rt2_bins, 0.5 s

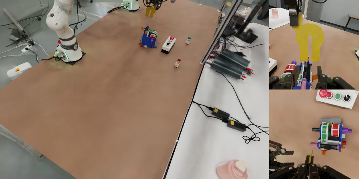R 482 -12 335, -24 29 -93, 25 -90 -35, 5. L 398 74 275, 19 -88 -43, -94 -30 19, 40. Camera 859 -1163 863, -24 55 -80, 88 47 6

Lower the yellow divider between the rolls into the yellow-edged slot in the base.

0 149 132 113 94 99 133 255 145 139 76 145 118 126 139
